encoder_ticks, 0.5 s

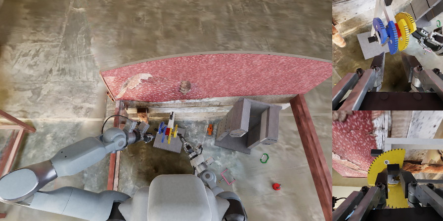R joints -95 65 14 116 95 -5 -17, 395 -61 386, 85 52 4, 8 -4 -100, 20. L joints 87 33 -49 -132 -134 28 -8, 369 98 497, 29 -50 -82, -55 -78 29, 29. Camera 53 30 1549, 40 -1 -91, -1 -100 0
973,2792,2209,3366,3129,1989,1858,20,3033,2427,1487,542,529,2367,1960,29

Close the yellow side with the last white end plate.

973,2795,2207,3364,3127,1994,1857,45,3033,2427,1487,542,529,2367,1960,29
